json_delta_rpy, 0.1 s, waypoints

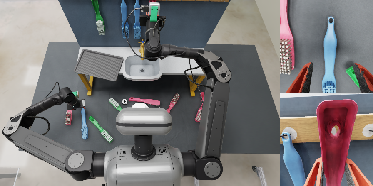R 639 -48 619, 100 -4 0, -4 -100 -2, 26. L 354 401 92, 1 -1 -100, 20 -98 1, 52. Camera -17 24 1172, 41 -2 -91, -2 -100 1

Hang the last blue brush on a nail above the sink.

{"right": {"position": {"x": 0.6, "y": 1.6, "z": -1.9}, "rotation": {"roll": -0.3, "pitch": 0.3, "yaw": 0.4}, "grip": 0.00}, "left": {"position": {"x": -0.6, "y": -0.5, "z": 0.2}, "rotation": {"roll": 0.0, "pitch": 0.3, "yaw": 0.1}}}
